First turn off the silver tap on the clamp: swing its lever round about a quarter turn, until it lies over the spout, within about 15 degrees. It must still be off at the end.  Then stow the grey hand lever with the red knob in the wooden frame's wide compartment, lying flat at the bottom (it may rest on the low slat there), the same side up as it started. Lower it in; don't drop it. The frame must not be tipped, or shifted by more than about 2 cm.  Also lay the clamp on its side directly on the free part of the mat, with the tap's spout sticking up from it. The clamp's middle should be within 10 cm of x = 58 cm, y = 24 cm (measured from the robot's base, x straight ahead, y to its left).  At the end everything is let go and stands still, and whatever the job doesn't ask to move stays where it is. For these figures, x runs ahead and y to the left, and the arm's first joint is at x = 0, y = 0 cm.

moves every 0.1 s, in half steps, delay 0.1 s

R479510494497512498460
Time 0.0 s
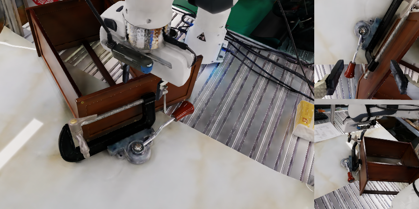C552 R504633358503600501414502551080e558529456

R457518490493524492460
R438526485490532490460
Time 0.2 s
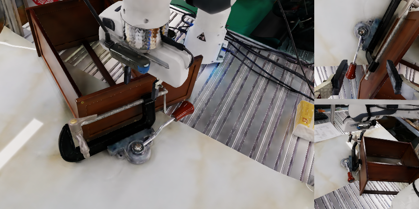C552 R502634358505600499418504556057e557529455

R438526482490534490480
R442524480490534490492
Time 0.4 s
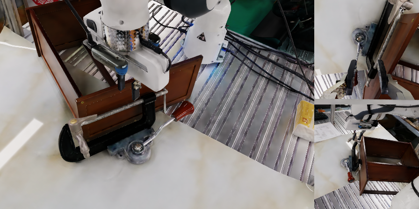C552 R495637357508600495426509566031e554530451

R439526481491534488500
R435526483490534490500
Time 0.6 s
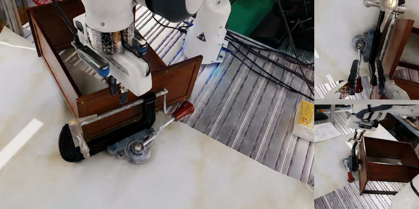C552 R487640355512599490438516577027e550531447

R436526481490534490500
R449520484492530491500
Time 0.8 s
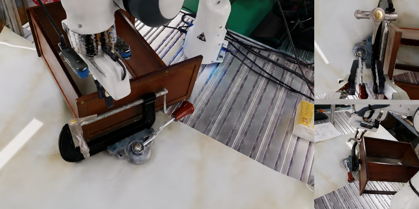C552 R481643353514598485449520584026e546533444

R458516485493524492500
R479508491497512498500
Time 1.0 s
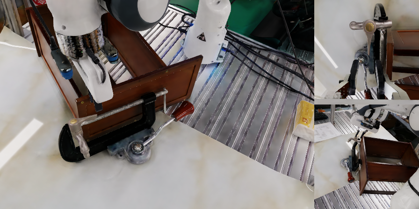C552 R477644352515597482456523587026e544534442

R495502496
R502498497
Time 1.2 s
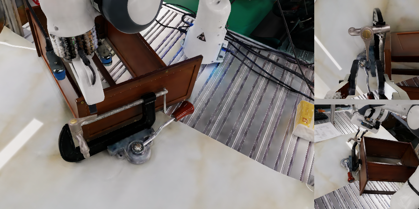C552 R475645351515597481459524588026e543535441

hold
hold
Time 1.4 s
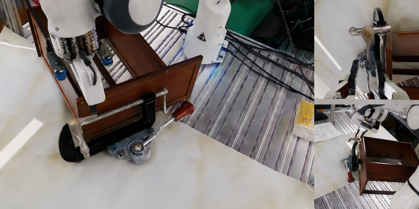C552 R475645351515597481459524588026e543535440

hold
R502520497508496506500
R505544496519494512500
R507556488520500513500
